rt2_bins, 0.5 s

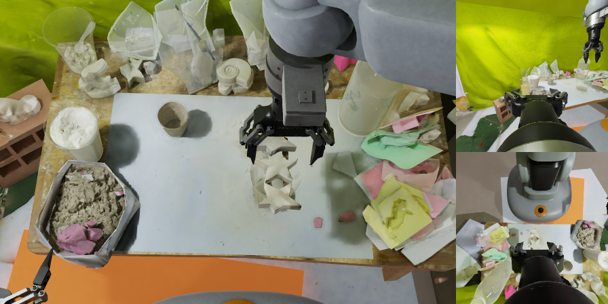R 398 -69 195, -19 1 -98, 2 100 0, 81. L 304 320 135, 93 -26 -25, -27 -96 0, 102. Camera 101 16 961, 38 -1 -93, -2 -100 0

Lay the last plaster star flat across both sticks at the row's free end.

0 171 127 160 128 128 128 49 128 128 128 128 128 128 0
